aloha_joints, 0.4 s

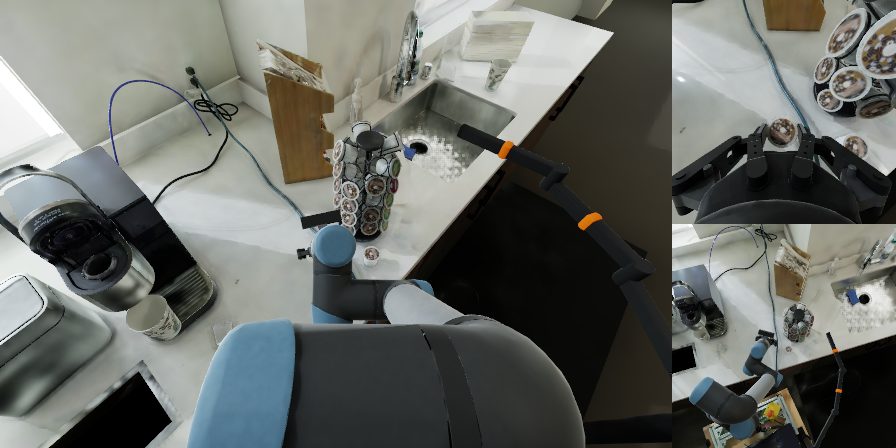R joints -235 -77 134 -176 -82 -14, 429 -326 91, 38 -31 -87, -64 -77 0, 47. Camera 151 1 817, 33 -47 -82, -81 -58 0
[-4.106, -1.342, 2.346, -3.076, -1.437, -0.236, 0.55]

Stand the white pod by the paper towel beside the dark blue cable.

[-4.091, -1.296, 2.307, -3.084, -1.444, -0.222, 0.08]
